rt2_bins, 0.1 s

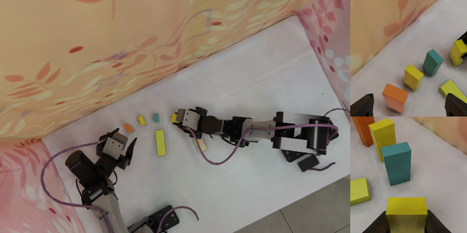R 279 53 47, 58 65 -50, 75 -66 1, 28. L 304 228 133, 45 -72 -52, -83 -56 6, 60. Camera 221 89 1227, 6 -3 -100, -47 -88 0

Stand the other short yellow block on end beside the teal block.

0 127 128 126 128 128 128 210 128 128 128 128 128 129 84
